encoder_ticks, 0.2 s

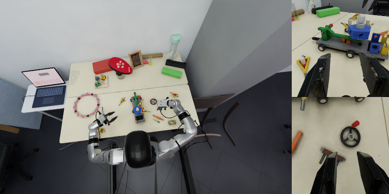R joints -63 -77 60 7 33 8 54, 336 -166 112, 31 52 -79, 95 -9 31, 27. L joints -11 60 -3 13 -51 -6 -69, 276 188 121, 49 -86 -14, -87 -49 0, 37. Camera 45 -41 994, 38 -2 -93, -9 -100 -2
1328,1174,2727,2129,2424,2140,2668,27,1928,2728,2014,2192,1469,1975,1262,37

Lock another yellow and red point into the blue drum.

1354,1140,2735,2122,2386,2148,2598,27,1928,2728,2014,2192,1469,1975,1262,38
